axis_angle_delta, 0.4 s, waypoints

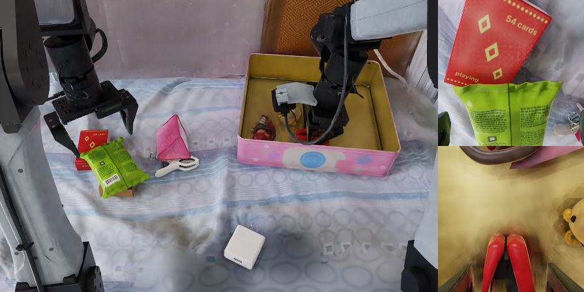R 357 -147 20, -1 17 -99, 100 -5 -2, 53. L 307 251 67, -12 -9 -99, 54 -84 1, 98. Camera -156 51 548, 67 -2 -74, -2 -100 0

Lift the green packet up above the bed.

right position: -0.2 -0.3 6.9; rotation: 0.83 -0.07 -0.55 4.8; gripper: 5.4
left position: -1.7 -0.5 -3.4; rotation: -0.14 0.97 0.21 3.3; gripper: 9.8
